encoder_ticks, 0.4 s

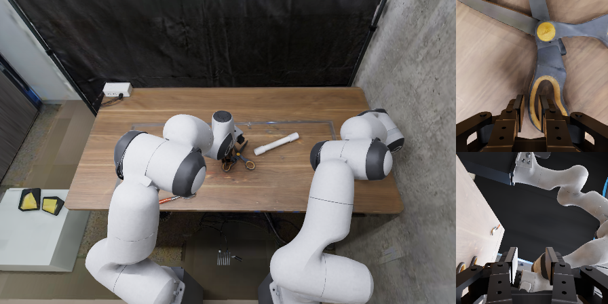R joints -11 62 -38 -82 54 39 36, 421 -390 151, -37 93 0, -26 -10 96, 30. L joints -29 31 5 -120 -5 151 -20, 528 12 23, 0 0 -100, -71 -70 0, 16. Camera -97 -27 1106, 53 2 -85, 1 -100 -2
1922,2757,1617,1117,2663,2496,2463,30,1715,2399,2101,682,1990,3763,1816,16

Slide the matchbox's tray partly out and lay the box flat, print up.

1953,2742,1578,1093,2666,2533,2552,58,1712,2358,2105,674,1995,3729,1812,17
